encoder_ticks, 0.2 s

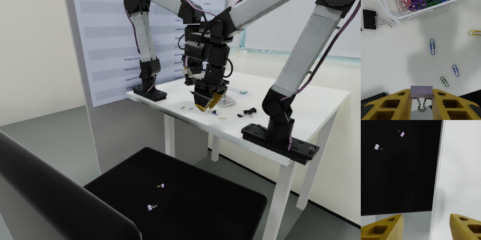R joints 104 74 43 -51 -1 7, -55 -94 76, -5 14 -99, 99 12 -3, 43. L joints -72 79 57 -66 -4 -48, 80 99 116, 7 -1 -100, -40 -92 -2, 18. Camera -556 -500 330, 62 66 -43, 73 -69 0
3228,2885,2539,1470,2037,2127,43,1232,2947,2697,1292,2007,1502,18

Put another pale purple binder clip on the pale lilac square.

3286,2986,2550,1553,2012,2098,44,1291,3003,2753,1309,1990,1536,0
